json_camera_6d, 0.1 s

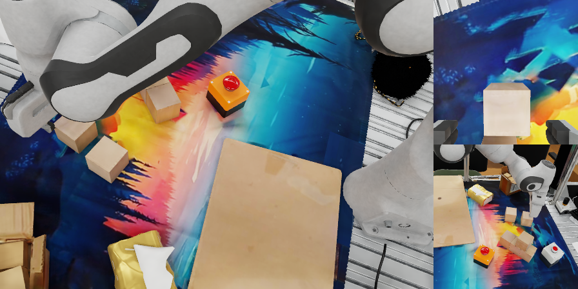R -287 -65 704, -16 49 86, 55 -68 49, 76. Camera 737, 17 -46 -87
{"arm": {"position": [-0.287, -0.065, 0.704], "rotation": [-0.822, -0.548, 0.157, 0.546, -0.677, 0.493], "gripper": 0.076}}

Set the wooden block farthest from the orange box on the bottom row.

{"arm": {"position": [-0.290, -0.062, 0.710], "rotation": [-0.827, -0.548, 0.124, 0.534, -0.697, 0.479], "gripper": 0.078}}
